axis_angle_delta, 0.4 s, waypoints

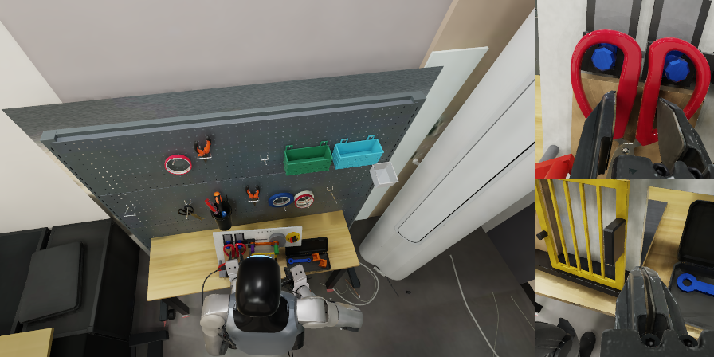R 213 -85 126, 78 47 -42, 46 -88 -13, 0. L 264 132 163, 96 20 -18, 19 -98 -6, 30. Camera -149 -17 1328, 57 2 -82, 4 -100 0

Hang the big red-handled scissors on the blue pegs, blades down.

right position: 0.0 0.0 0.0; rotation: -0.07 0.38 -0.92 0.2
left position: 0.7 0.3 0.1; rotation: -0.79 -0.05 0.61 0.7; gripper: 1.8
